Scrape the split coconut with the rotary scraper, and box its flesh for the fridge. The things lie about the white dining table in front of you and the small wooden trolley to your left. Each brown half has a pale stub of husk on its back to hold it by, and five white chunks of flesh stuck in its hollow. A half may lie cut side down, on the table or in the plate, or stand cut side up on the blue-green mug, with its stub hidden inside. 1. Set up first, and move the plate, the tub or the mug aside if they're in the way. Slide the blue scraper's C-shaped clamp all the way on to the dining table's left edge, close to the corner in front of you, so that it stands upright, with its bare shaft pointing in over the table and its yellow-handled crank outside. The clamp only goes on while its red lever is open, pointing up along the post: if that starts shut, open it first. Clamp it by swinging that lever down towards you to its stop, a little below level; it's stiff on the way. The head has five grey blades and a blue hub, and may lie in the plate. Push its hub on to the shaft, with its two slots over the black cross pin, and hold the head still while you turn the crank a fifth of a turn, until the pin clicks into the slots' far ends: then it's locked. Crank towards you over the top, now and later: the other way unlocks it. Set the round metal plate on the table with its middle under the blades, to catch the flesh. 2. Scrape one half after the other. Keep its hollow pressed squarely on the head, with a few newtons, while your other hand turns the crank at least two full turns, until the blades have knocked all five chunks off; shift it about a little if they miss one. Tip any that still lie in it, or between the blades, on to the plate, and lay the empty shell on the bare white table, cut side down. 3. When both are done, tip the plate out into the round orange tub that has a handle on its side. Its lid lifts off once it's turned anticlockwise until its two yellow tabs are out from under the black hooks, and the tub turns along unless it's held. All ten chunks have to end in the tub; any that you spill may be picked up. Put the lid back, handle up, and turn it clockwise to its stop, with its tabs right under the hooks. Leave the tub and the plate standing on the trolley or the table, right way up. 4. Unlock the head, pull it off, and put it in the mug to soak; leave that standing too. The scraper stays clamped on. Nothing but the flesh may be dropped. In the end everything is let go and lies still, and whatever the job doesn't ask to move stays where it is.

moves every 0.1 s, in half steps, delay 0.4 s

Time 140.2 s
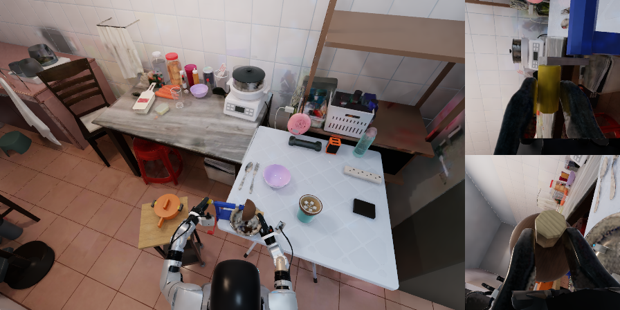C550 R527729357464477590513595529025e544730271 L470722372547512587497599488020e441720288

R483504496496492501490 L543582505465512514490
R483504496498492501490 L549536509478514509490
R483504494498492501490 L555488523491516504490
R483506496496494501490 L555476525494514500490
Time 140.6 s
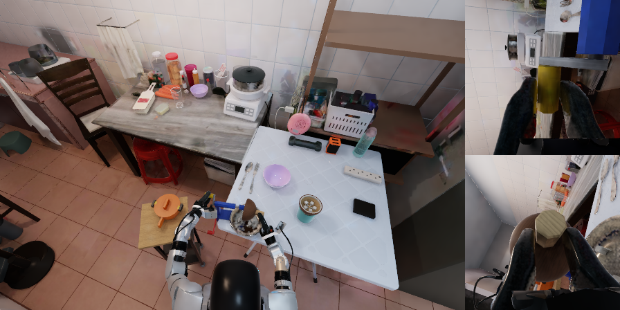C550 R527729357464477590513595529025e544730271 L472728382542523588494597477020e445717297

R486504497496494501490 L550458523499512498490
R487502499 L542444518501512497490
R488502498 L536432505505512496490
R488502498 L529420497510510492490
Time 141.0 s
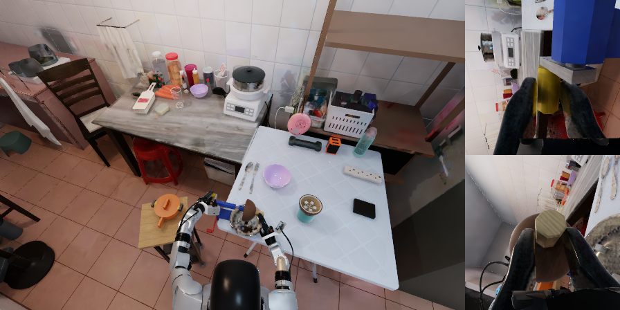C550 R527729356463477590513595530025e544730271 L474732386542535584489594467020e448713302

R488502498 L523424476515510488490
R490502497 L516440459515512488490
R490502497 L509466442513512490490
R490500497 L503496432508510493490
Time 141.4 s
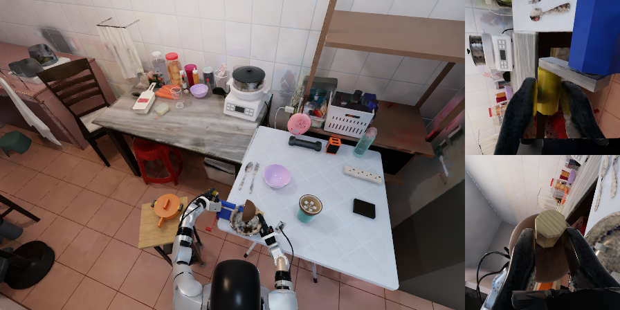C550 R527729356463477590512595529025e544730271 L475730387542543580484590460020e449710305

R490500497 L509506447504510494490
R490500497 L509532447499510496490
R490500497 L505552442495508498490
R490502497 L506556444493508499490
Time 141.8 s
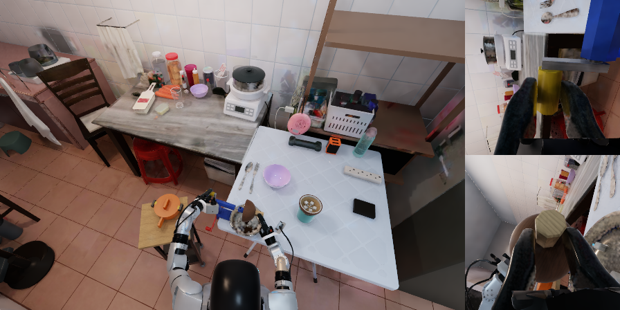C550 R527729356463478590512595529025e544730271 L473723381544535583488594467020e445714300

R490502497 L509572447489508500490
R490504497 L510586449487508501490
R490506497 L513586463490508502490
R490510497496496500490 L523564482496510500490
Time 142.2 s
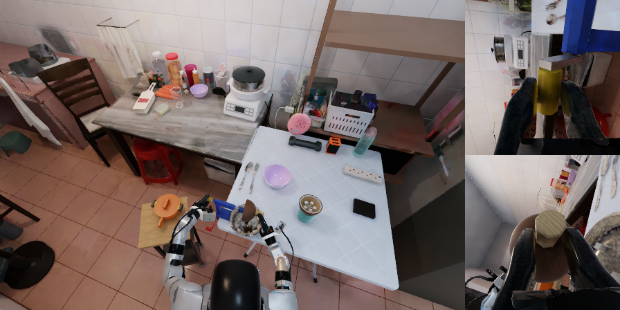C550 R527729356463477590512595529025e544730271 L470724374544529585490596473020e441718292

R488508496496494500490 L528554506492508501490
R488510498496496500490 L535540523490508502490
R488512498496496500490 L543516539492508501490
R491510499496496500490 L550490549497510499490
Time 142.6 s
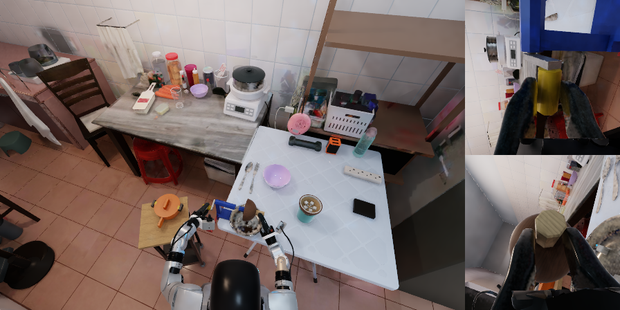C550 R527728356463476590512595530025e544730271 L470734369545530584491595471020e441721287

R491510499496496500490 L548478539501510497490
R491506499 L551454542505512496490
R491508499 L555434547509512494490
R491508499 L555430545510512494490
